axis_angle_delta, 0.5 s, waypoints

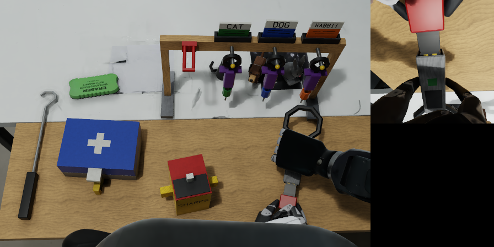R 424 -190 73, 34 -30 -89, 30 93 -20, 33, tips 7 103 159, 6 156 175, 0 109 113, -18 110 112, -34 114 112. L 340 -174 48, 82 -28 -50, -20 -96 20, 34, tips 15 90 167, 17 147 174, 13 100 115, 31 105 113, 47 106 109. Camera 103 25 872, 45 3 -89, 7 -100 0

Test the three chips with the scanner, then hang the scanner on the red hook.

right gripper: 0.0; thumb: 0.0 -0.1 0.0
left position: 1.6 -0.2 0.5; rotation: 0.55 -0.22 0.81 0.1; gripper: 0.0; index: 0.0 0.0 0.0
